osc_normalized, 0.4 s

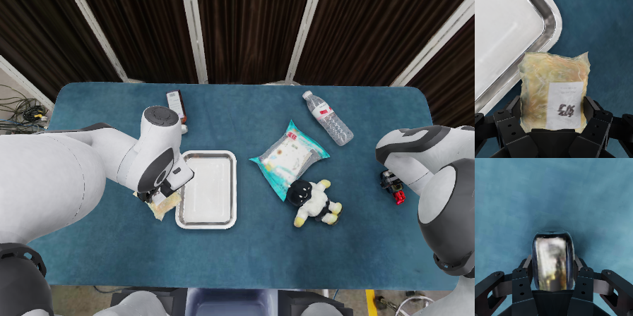R 434 -497 22, 0 0 -100, 35 -94 0, 45. L 346 235 73, -26 21 -94, -72 60 34, 73. Camera 161 0 868, 36 1 -93, 6 -100 1

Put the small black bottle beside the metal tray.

[0.003, 0.002, 0.247, 0.000, 0.000, 0.000, 0.88, -0.026, -0.306, -0.005, 0.007, -0.001, 0.439, -0.73]
